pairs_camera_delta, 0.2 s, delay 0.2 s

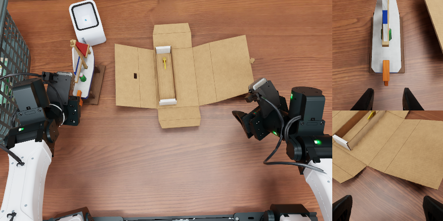R 208 -9 794, -44 -34 83, 80 -57 19, 69. L -252 -27 823, 8 -35 93, 99 11 -5, 27. Camera 901, 0 -32 -95

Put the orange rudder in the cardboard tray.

R: position x=+0 y=+0 z=+0 rotation rx=+0.0 ry=+0.0 rz=+0.1 grip=-1 | L: position x=+1 y=-5 z=+10 rotation rx=+0.3 ry=-0.2 rz=+0.0 grip=+1
